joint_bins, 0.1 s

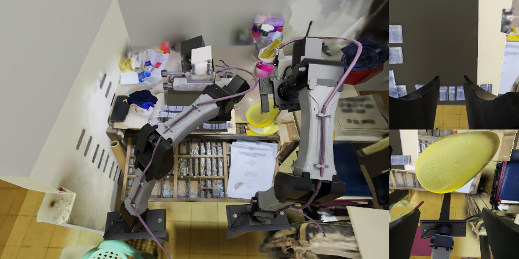R joints -10 86 111 -88 -5 -10, 273 -269 195, 47 0 -88, 2 -100 1, 87. L joints -49 122 117 -60 -24 -39, 357 -102 39, 56 -2 -83, -6 -100 -2, 33. Camera -118 6 745, 51 -2 -86, -5 -100 -1

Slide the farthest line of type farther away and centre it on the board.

128 128 128 128 128 128 255 137 104 88 158 131 145 137
